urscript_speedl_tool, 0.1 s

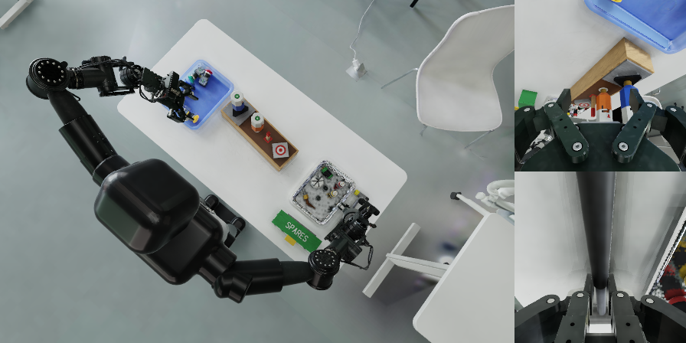R 400 1298 74, 27 91 32, -77 0 64, 16. L -235 1109 439, 57 81 -9, 17 0 99, 78. Camera 1316, 0 98 18, 100 0 0

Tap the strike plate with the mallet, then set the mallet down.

speedl(in_tool([-0.066, 0.025, -0.147, -0.15, -0.03, 0.05]), a=5) # right
rq_move(255) # right
speedl(in_tool([0.000, 0.000, 0.000, 0.00, 0.00, 0.00]), a=5) # left
rq_move(25) # left
